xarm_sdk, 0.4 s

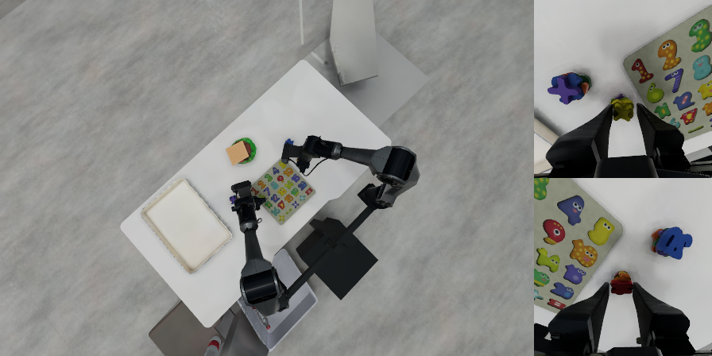R 330 -167 40, 0 0 -100, 60 -80 0, 34. L 332 140 32, 0 0 -100, -42 -91 1, 37. Camera 290 79 943, 9 -8 -99, -66 -75 0
right.set_servo_cartesian([330.1, -166.8, 40.2, 180.0, 0.4, 37.0])
right.set_gripper_position(293)
left.set_servo_cartesian([331.5, 139.6, 31.6, 179.7, 0.1, -25.0])
left.set_gripper_position(317)

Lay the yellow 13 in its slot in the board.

right.set_servo_cartesian([330.1, -166.8, 40.2, 179.9, 0.4, 37.2])
right.set_gripper_position(233)
left.set_servo_cartesian([331.5, 139.5, 31.6, 179.7, 0.1, -25.0])
left.set_gripper_position(219)
